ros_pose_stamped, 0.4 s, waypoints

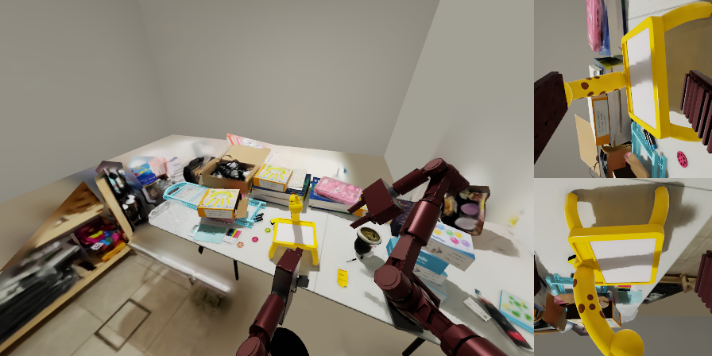R 624 -334 227, 15 55 -82, -97 26 0, 77. L 470 -102 181, 85 -43 -30, -27 13 -95, 61. Base. Camera 95 -1 705, 87 0 -50, 0 -100 1
right_pose: {position: {x: 0.6237, y: -0.3341, z: 0.2271}, orientation: {x: -0.581, y: 0.756, z: 0.182, w: 0.240}}
right_gripper: {position: 0.0773}
left_pose: {position: {x: 0.4700, y: -0.1015, z: 0.1805}, orientation: {x: -0.424, y: 0.687, z: -0.504, w: 0.309}}
left_gripper: {position: 0.0606}
base: {forward: 0.0000, left: 0.0000, turn_left: 0.000}

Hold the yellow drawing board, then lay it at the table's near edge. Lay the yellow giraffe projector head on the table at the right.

right_pose: {position: {x: 0.6237, y: -0.3342, z: 0.2270}, orientation: {x: -0.581, y: 0.756, z: 0.182, w: 0.240}}
right_gripper: {position: 0.0755}
left_pose: {position: {x: 0.4699, y: -0.1017, z: 0.1807}, orientation: {x: -0.423, y: 0.687, z: -0.504, w: 0.308}}
left_gripper: {position: 0.0600}
base: {forward: 0.0198, left: -0.0032, turn_left: 0.011}
